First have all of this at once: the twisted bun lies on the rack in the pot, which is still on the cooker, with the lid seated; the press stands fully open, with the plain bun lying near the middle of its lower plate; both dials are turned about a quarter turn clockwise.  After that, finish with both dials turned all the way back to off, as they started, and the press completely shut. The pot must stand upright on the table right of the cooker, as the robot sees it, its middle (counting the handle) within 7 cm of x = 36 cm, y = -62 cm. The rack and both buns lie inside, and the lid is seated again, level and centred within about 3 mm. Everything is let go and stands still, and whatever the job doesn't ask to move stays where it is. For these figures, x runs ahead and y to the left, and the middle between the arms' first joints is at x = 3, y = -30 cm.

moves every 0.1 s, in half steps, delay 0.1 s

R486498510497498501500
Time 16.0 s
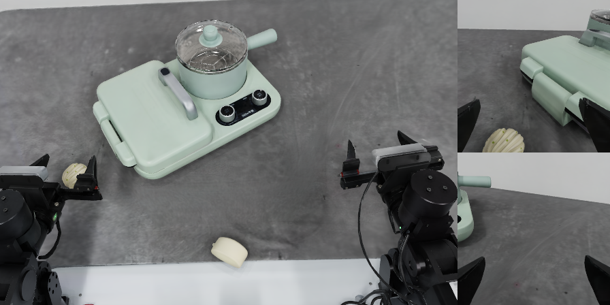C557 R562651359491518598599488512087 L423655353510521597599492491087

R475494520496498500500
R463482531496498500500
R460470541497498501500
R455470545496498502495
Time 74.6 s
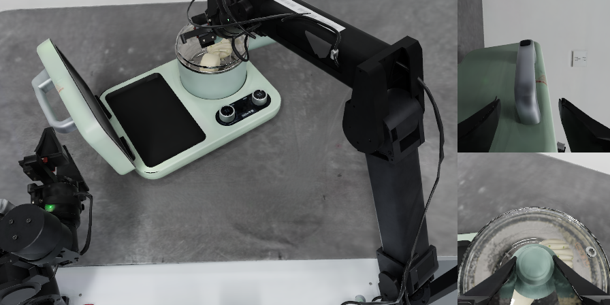C557 R486640419469570564589499545030 L426630347474498596496400496051

R503502502 L498506511507498485500
R503502502 L501508510505500489500
R503504499 L501506510505500489500
R501504498 L498506511506500490500
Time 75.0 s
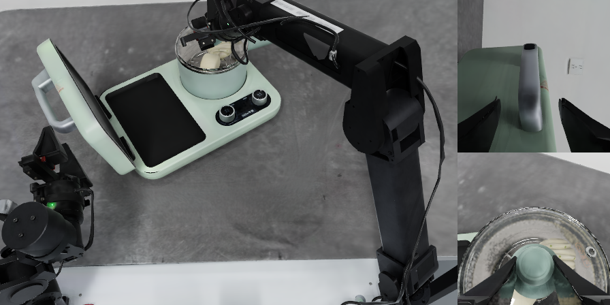C557 R485642420468570564589499545030 L425631348471497596488401493051

L500506507504500493500
L502502504
R504498498
R504498498
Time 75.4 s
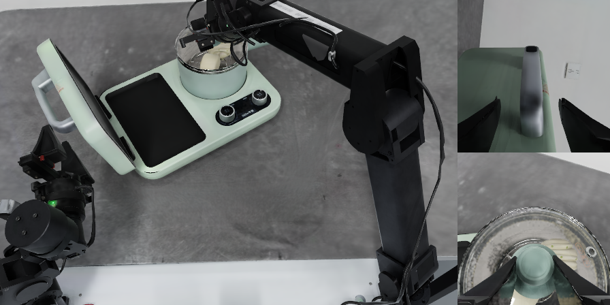C557 R485642420468569565590499545030 L424631349470496595484402491051

R504500498
R504500498 L504502500
hold
hold
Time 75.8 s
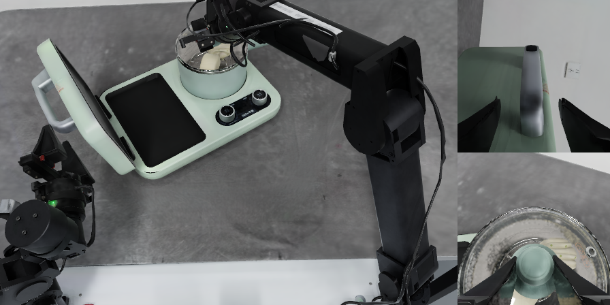C557 R485642419469569565590499544030 L425631349470496595484402491051

hold
hold
R503500499498500499517
R502498501498500499517
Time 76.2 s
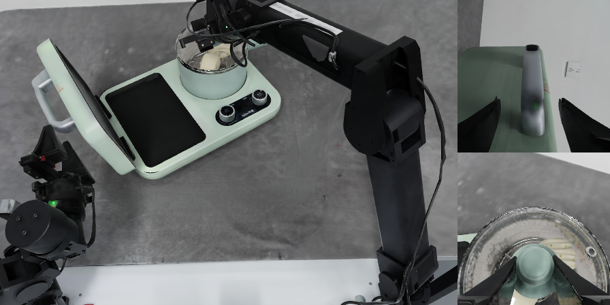C557 R485642419469569565590499543031 L425632349470496595484402491051

R503482495498500499518
R504472490497498501506
R517474477491502499507
R526484467485504498505
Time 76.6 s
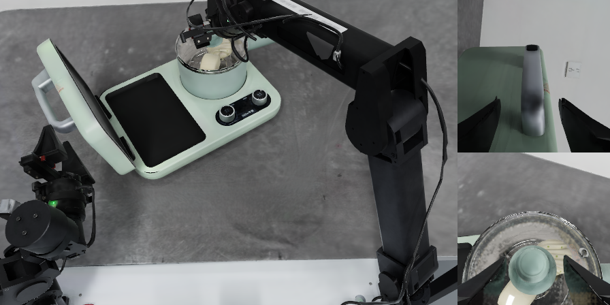C557 R486638419470569566590499543051 L425632349470496595484402491051

R537510460477508495500
R543528459471510493500
R546538458469512492500
R544542457469512492500
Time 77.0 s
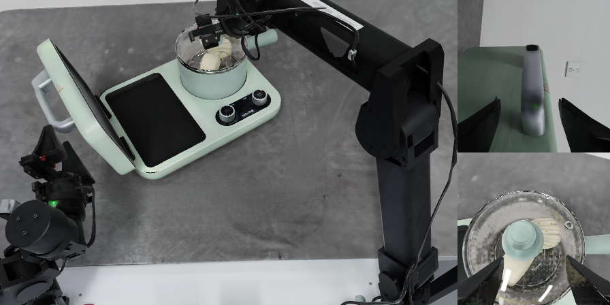C557 R492636413474575560592500539054 L425632349470496595484402491051

R542538456471512493500
R544540457470512495500
R543544459468512494500 L495498516
R542548460468512494500 L491498530
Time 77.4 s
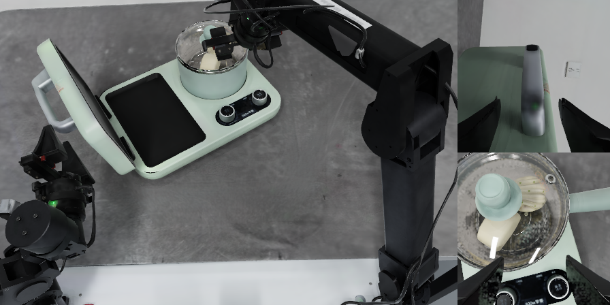C557 R501642405483586548595502531054 L424632350470496595485402491051

R536556466468514491505 L491496544501502498491
R532564473468514491505 L491496551501504498491
R527572479468514491500 L493494541502504497491
R526572486469516492500 L496492528503504495495
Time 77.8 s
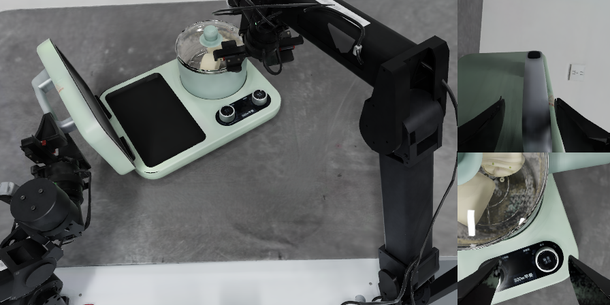C557 R507649401490593536597501523058 L422632356469496595486401492043

R519570488474514493500 L499490513503502495490
R516570489475512494500 L500492507502500497492
R508562491483508496500 L499494502502500497465
R504556493489504498500 L499496502502500497468
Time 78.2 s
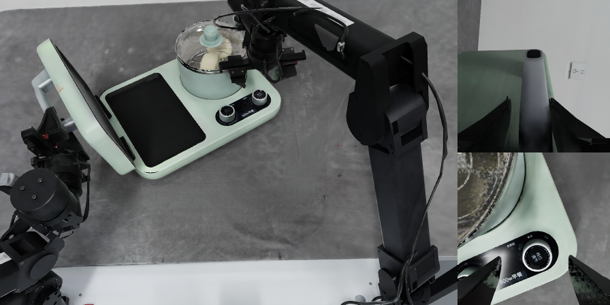C557 R511661399498598522599499515058 L422631360471496596485402491027

R502546494493502500493 L506498506498500503478
R500540496494500501493 L512496510494500510478
R500528496496500500488 L524490518485500519478
R500520496496500500492 L534488521481500526490
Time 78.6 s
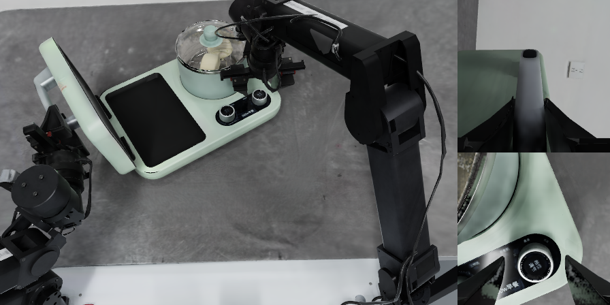C557 R512667399498598521599499514051 L423630361471496596488401493023

R502516494494500498469 L542488527480500532490
R503516492494500498473 L546488532477500535490
R501516491494474498485 L551492532476500537490
R498516492494446498487 L551496532476500537490
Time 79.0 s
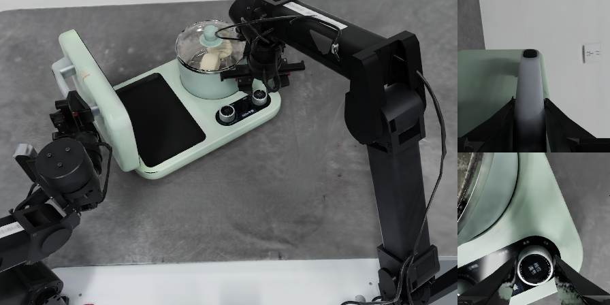C557 R512667399498598521599499515032 L432627366471503596509401506023

R498514492495408497487 L549500531476500537490
R500514493496384495487 L549504531476500537490
R501514491496370495490 L549512531476500537490
R501514491498364496490 L549514531475500539490
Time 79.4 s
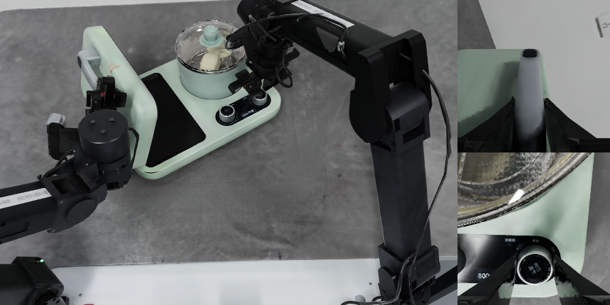C557 R511667399487598517577499564032 L442627373470511595532408521023

R503514492499364494490 L549520531475500539490
R504514493499366494490 L547522530475500539490
R506514494499388494490 L546526529476500537490
R507514497499410497490 L544530528478498538490
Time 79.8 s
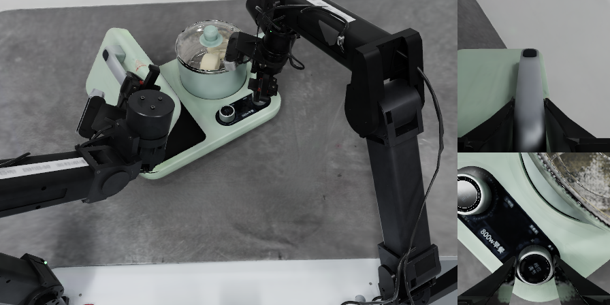C557 R510667398480598503507499600032 L452631379467517593553422534023

R506512499499448497515 L542532527478498538490
R507512500499472497515 L538534526478498538490
R512494500499490497519 L534538524476498537490
R506472494496496500509 L534540521478498538490
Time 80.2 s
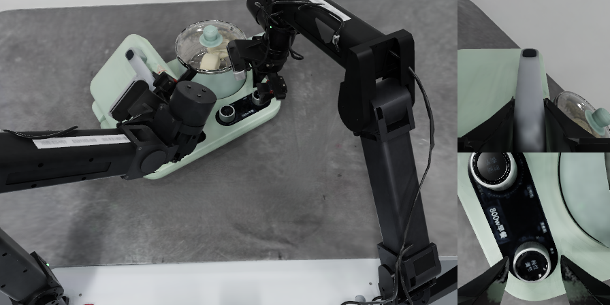C557 R511667399482598498478497597047 L460637384462522590570444544023

R510458504501492510509 L530542519478498538490
R514456511506488520505 L528544520479498537490
R516464520510484530500 L523548517478498538490
R508468529516482534500 L521550516478498538490
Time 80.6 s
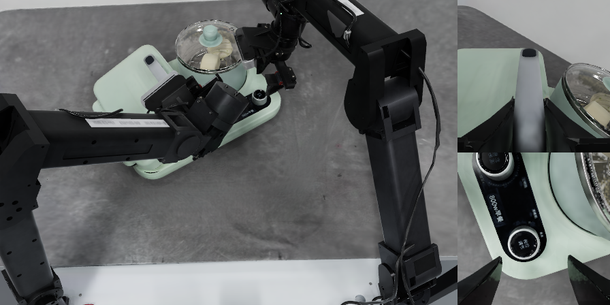C557 R514660402476597502474491596057 L467646388457526586581469550023

R500478533517480537500 L516546512480498535490
R497480534517478537500 L512540510485498531490
R495478535520478536500 L506528506490498522490
R493478533520478536500 L502518504494498517490
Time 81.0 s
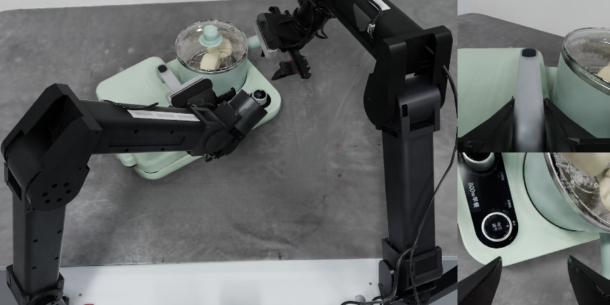C557 R516656410457589510468474591057 L470655390451528583585493552023

R490478531520480536500 L498506503498496511490
R490480531518480535500 L496500502501496506490
R485486528517480532500 L497496501502498504522
R483490527516482531500 L497496501503498502522
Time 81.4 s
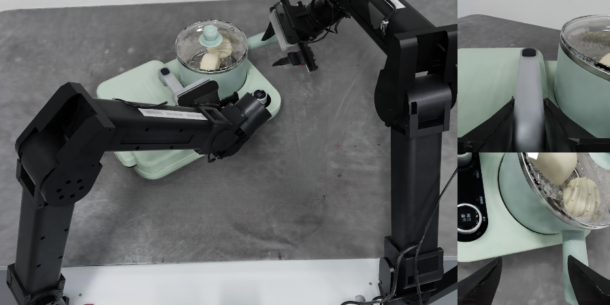C557 R516652417439577517465455582057 L471657391450528582585498553024

R482498524512482529500 L502488489503498502522
R484504521511484528500 L508480479503498502506
R482510524511482528500 L523470460497504505508
R479510525512482529500 L529468450493510507506
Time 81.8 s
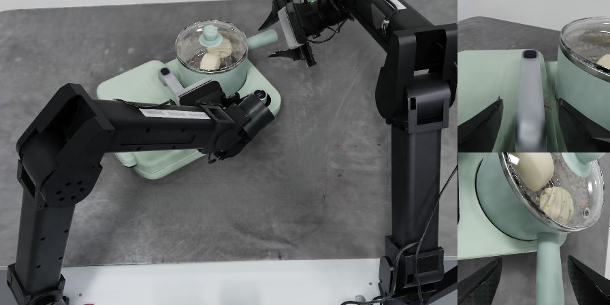C557 R514651423426565518466441573057 L472655388450528582585500552047

R482512517508486524500 L522474457494510506500
R486508510507488519500 L516486475488516507500
R488510507504490517500 L515496484480524509500
R491516506500492514500 L517500487476530511500
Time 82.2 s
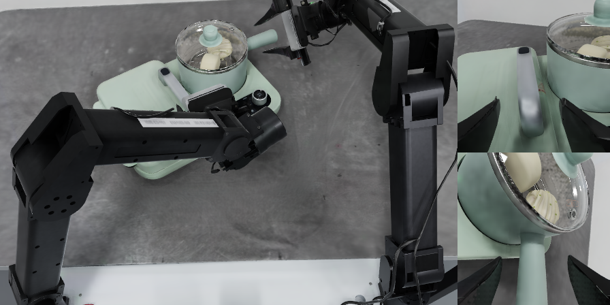C557 R511652427418554518469431565057 L477651381456531584590507544052

R494514506501492513500 L520502491478534512500
R494506501499494509500 L520504494478534512500
R495504497497496508500 L521502497478536512500
R496504495496496507500 L521502497478536512500
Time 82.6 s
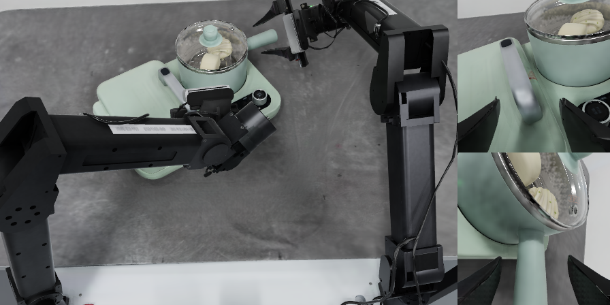C557 R511654429415550517470428562057 L479652379471542586595519523052

R497506493494498506500 L520502494481536512500
R498506492492498505500 L519502496481536512500
R498506492493498503500 L519502496481536512500
R499506494493498503500 L518502497480536509500
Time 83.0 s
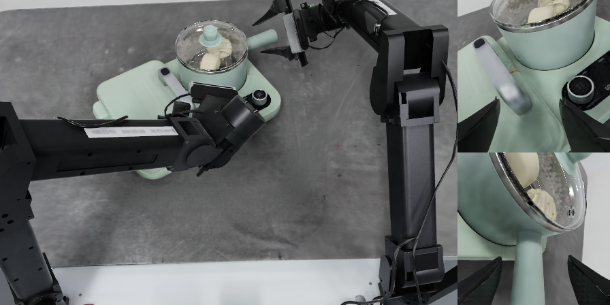C557 R510654428415549516470428562057 L483653377486552584596529498052

R499504497 L518504495480536509500
L518502495482538510505
L519504493482538510505
L516504494482538510500
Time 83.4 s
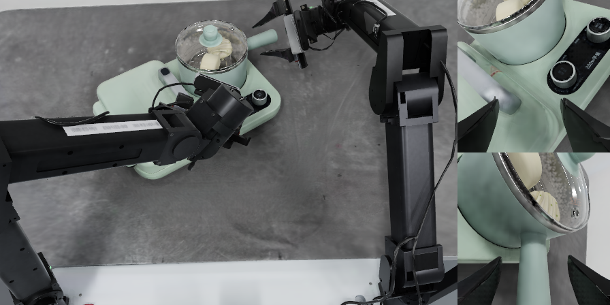C557 R510654428414549515471429564057 L485654376499561579591533476053

L516504494482538510500
L514498497490524505500
L510496499496510500500
L506494502
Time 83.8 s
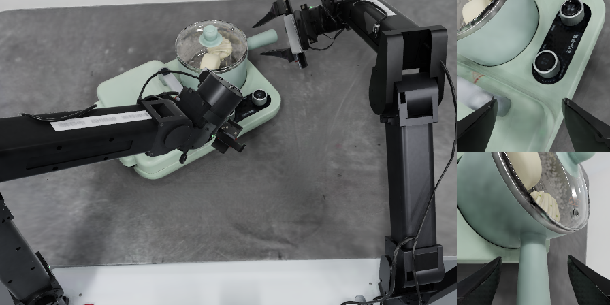C557 R510654428414549515471429564057 L487656375510570570582534454056

L506494502
L506494502
L505494503
L505494503
L503496502
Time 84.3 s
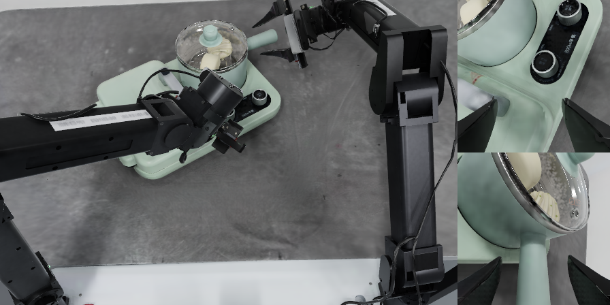C557 R510654428414549515471429564057 L487655375511571570581534453056

hold
hold
hold
hold
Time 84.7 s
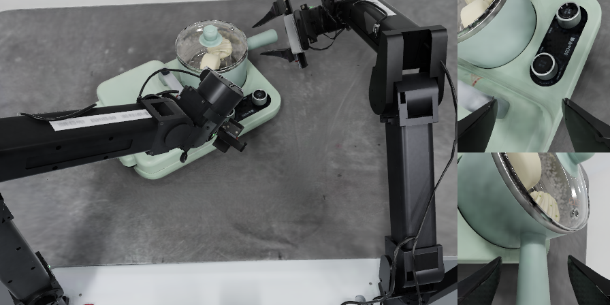C557 R510654428414549515471429564057 L487655375512570570582533453056

L505502496493514503500
L509504494487528509500
L510506492483536513500
L509508489481538514500
L509512487480540513500
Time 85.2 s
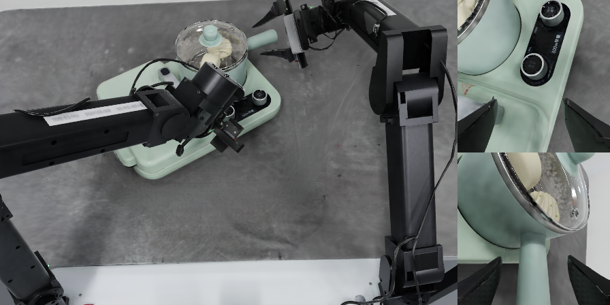C557 R510654428414549515471429564057 L489655374518574564575532442056

L509516487479540515500
L509516487479540515500
L509514487479540515500
L507514485481536514500
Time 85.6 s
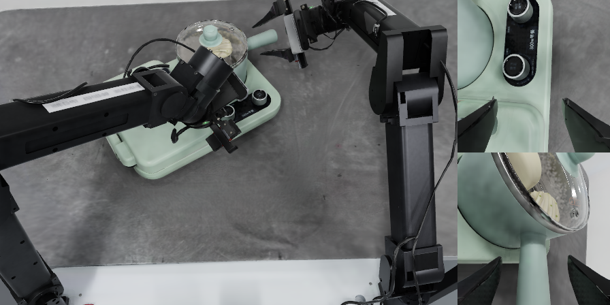C557 R510654428414549515471429564057 L491655373527584548555527421056

L504514486484532511500
L500512488490520508500
L498510492494510506500
L499508494
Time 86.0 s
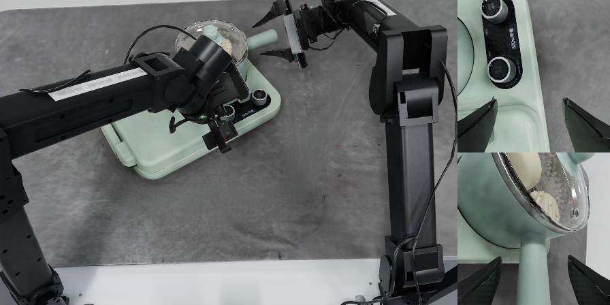C557 R510654428414549515471429564057 L492656371530588537541524412056

L500508496
L499508497
L498508496
L499506497
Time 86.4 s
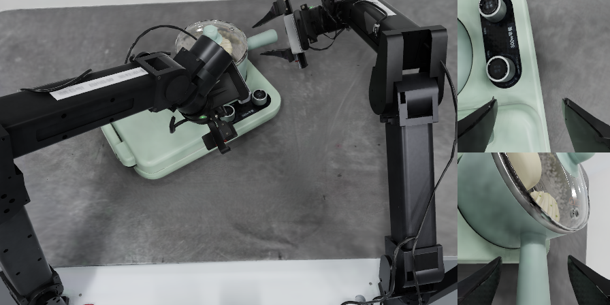C557 R510654428414549515471429564057 L492657371529588537540524411056

hold
hold
hold
hold
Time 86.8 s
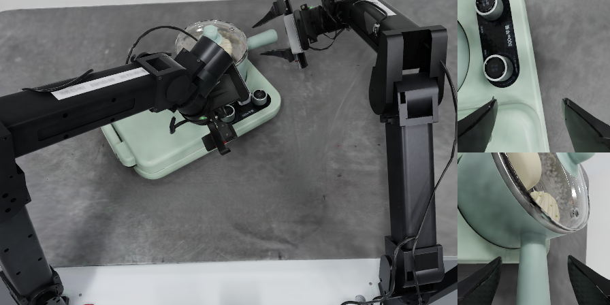C557 R510654428414549515471429564057 L492657371529589536539523411056

R492508505
R486518510
R473528516500500500492
R467532519500500500492
R465530518500500500491
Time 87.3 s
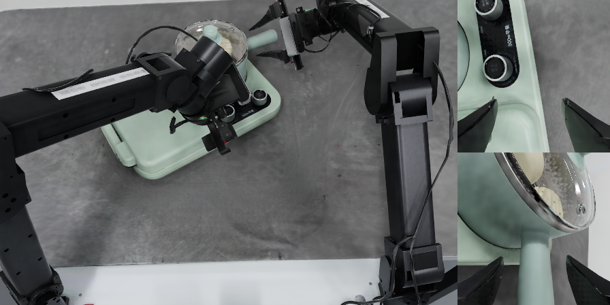C557 R507658430413548514471429563053 L492658371529589536539523411056

R469526516499502497495
R476518511499504497495
R482512510
R488508507501502498491
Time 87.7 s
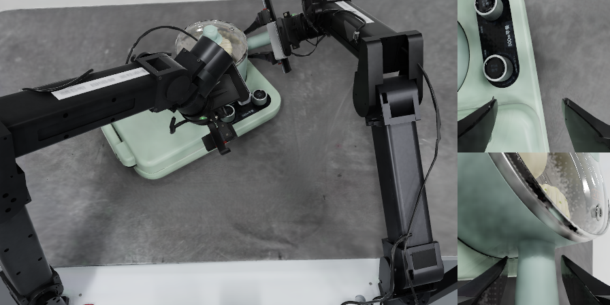C557 R502662432414548514470429563045 L492657371529589536539523411056

R493508503498502499492
R494502501500500500460
R494500501500500500463
R494500498500500500474
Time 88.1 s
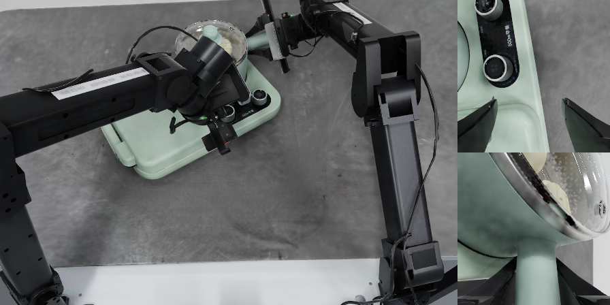C557 R502663432414548514471429564027 L492657371529589536539523411056

R496500500500500500474
R496500500500500500474
R496492500
R496482500
R497462498
R497442498
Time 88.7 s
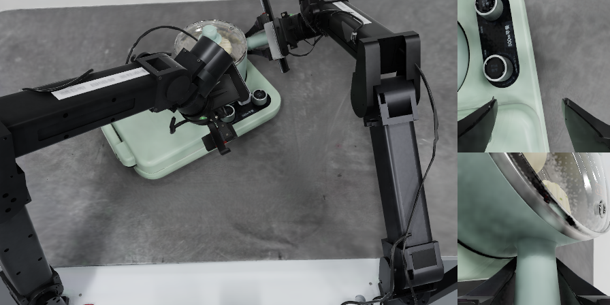C557 R501662432414550514470430564027 L492657371529589536539523411056

R497438498
R497432498504496509490
R495438497504494512490
R492444497505494515490
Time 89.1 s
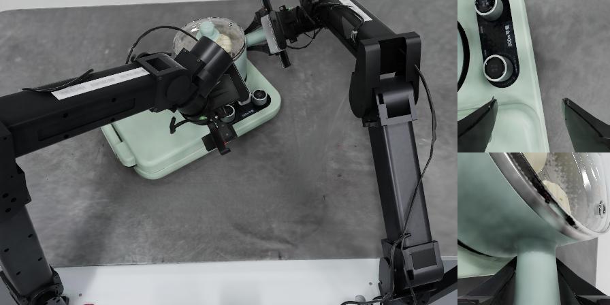C557 R502660433418556516467433567027 L492657371529589536539523411056

R490448494505492518490
R488450492504492519490
R488450492504492519490
R488450492504492517490
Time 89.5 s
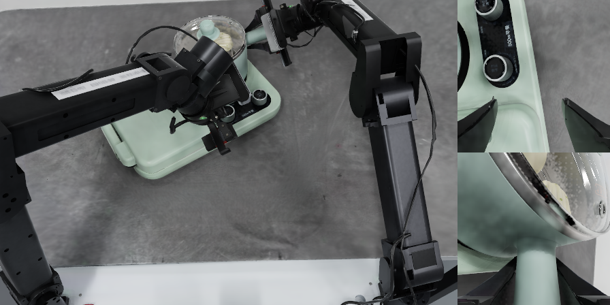C557 R502659433419556516467433566027 L492657371529589536539523411056

R488452492504492517490
R489454491504492517490
R489462491502492515490
R490474489500492512490
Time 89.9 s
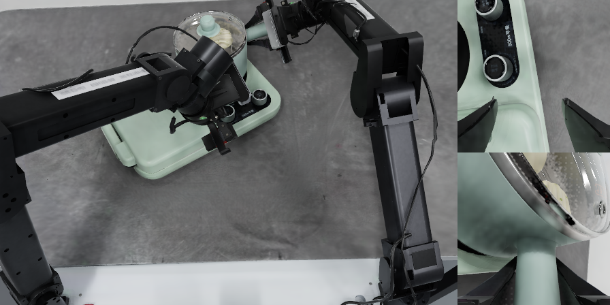C557 R502656433417553517469430565027 L492657371529589536539523411056

R494490491498496506490
R498500496
R499504497
hold
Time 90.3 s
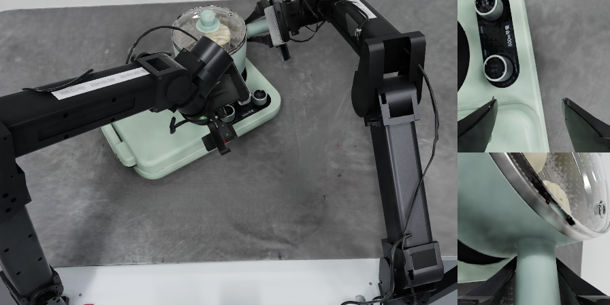C557 R501653432414549515470429564027 L492657371529589536539523411056

hold
hold
hold
hold
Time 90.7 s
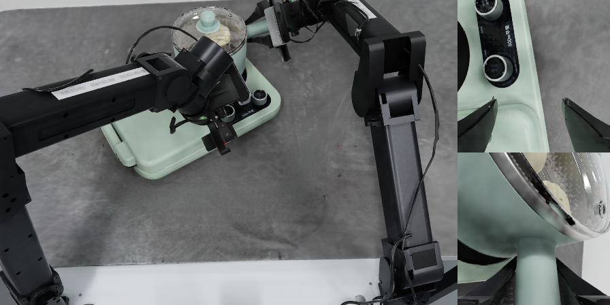C557 R501654432414549515470429564027 L492657371529589536539523411056

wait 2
R509500494
R519500488500502500490
R539500480500506500490
R553498477502510501490
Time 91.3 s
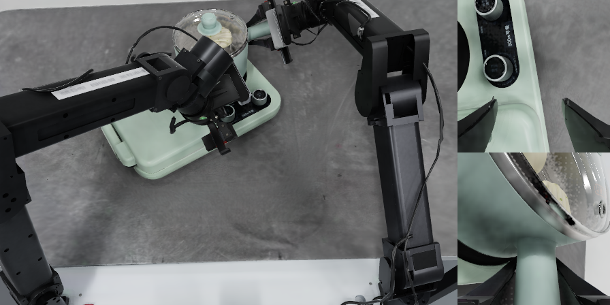C557 R503654430414550515471430565027 L492657371529589536539523411056

R559498474502512501490
R558496473503510499490
R556498472503510499490
R557500470503510499490
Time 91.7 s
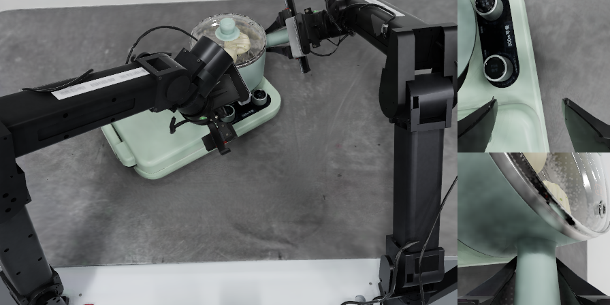C557 R513653424416550521475430567027 L492657371529589536539523411056

R558502473503510499490
R558502473503510499490
R559502471503510499490
R557500470502508501490
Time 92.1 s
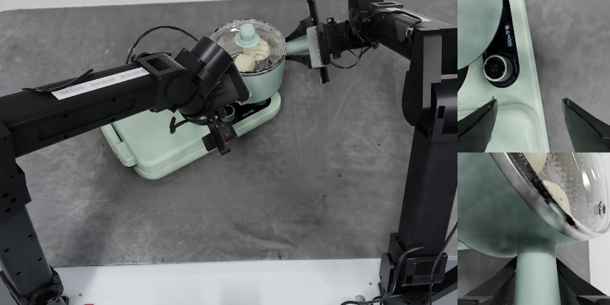C557 R524653418418550527480430569027 L492657371529589536539523411056

R557500470503508502490
R556500467503508502490
R555500466502508501490 L502502511493508503500
R553500465502506501490 L506506525488516507500
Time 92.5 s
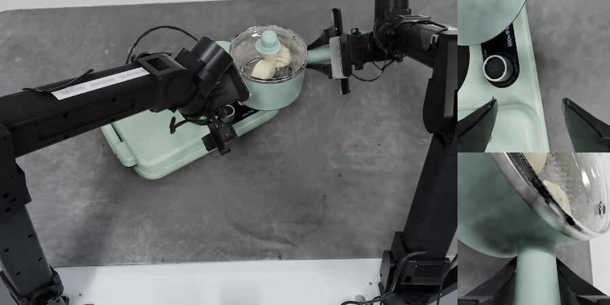C557 R534653413420550532485430570027 L492657371529589536539523411056

R553502465502506501490 L505514537481526512500
R554502463501506503490 L504518538478532517500
R554504463499508502490 L505520537475536517500
R552502462499508502490 L505520534474536519500
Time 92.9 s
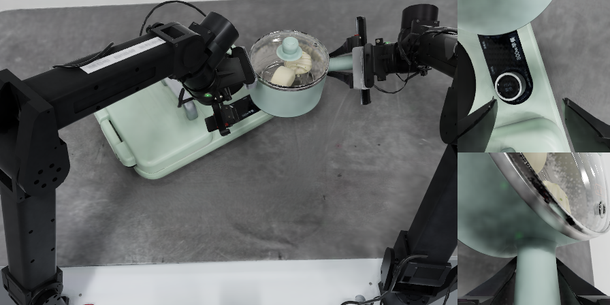C557 R546653406423550539489429570027 L494659380528594521524515404056

R551504461499506502490 L504524531472536518500
R552506460498506503490 L500528526472534518500
R549514460498506503490 L494540506481522512500
R549522460498506503490 L490550486487512509500
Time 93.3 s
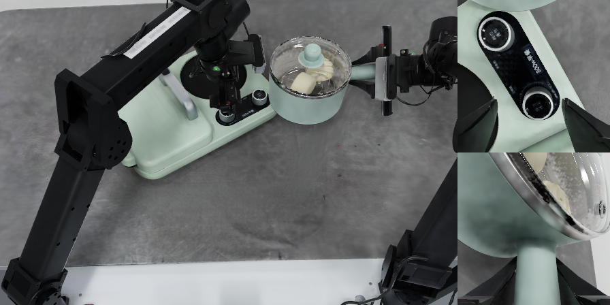C557 R556653400426550544494429570027 L496663388522598504504503400056

R542532463 L495538490496504502495
R540538464500500504490 L503522499501502498495
R533548467498498506490 L504508500501500498489
R527558469496498507490 L503502499499500497492
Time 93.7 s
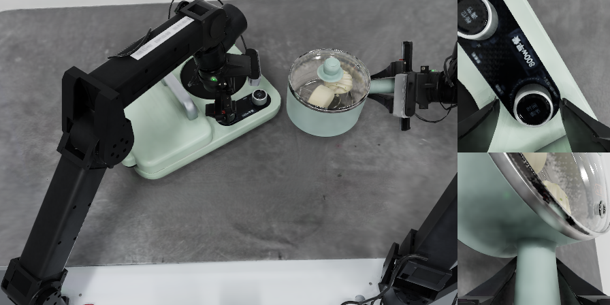C557 R566657395428550548495428569027 L494670388519598500501500400050

R524564470494498506490 L499500497498500499470
R521564471496498507490 L500500496498500499473
R516556475497498508490 L501498503502474501484
R512550477497496508490 L501498506503446499486
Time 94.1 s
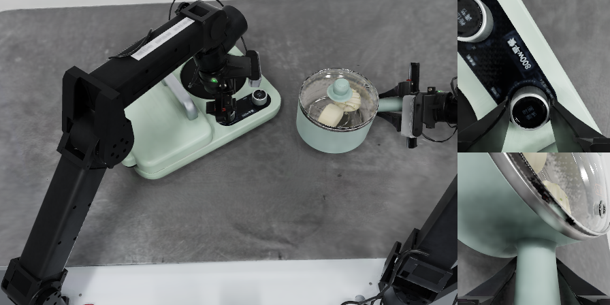C557 R572668391429551548495428569027 L495670387520598499503498400033

R502540482496496510490 L498498506501410498486
R496536483494498510490 L498498506500386500486
R499526487494498510490 L498498506500370500490
R504524486494498510490 L497498508500364500490
